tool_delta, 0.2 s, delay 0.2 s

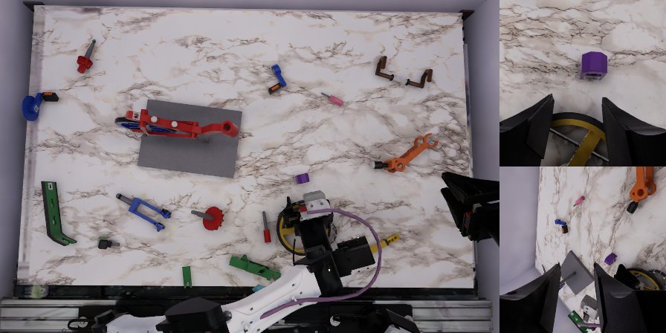R 357 581 16, -1 70 71, 30 68 -67, 37. L 131 816 -7, -18 45 87, 97 -8 24, 49. Camera 853, 1 100 8, 100 -1 0

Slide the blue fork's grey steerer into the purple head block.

R500500500500500500501 L508517522501508502499
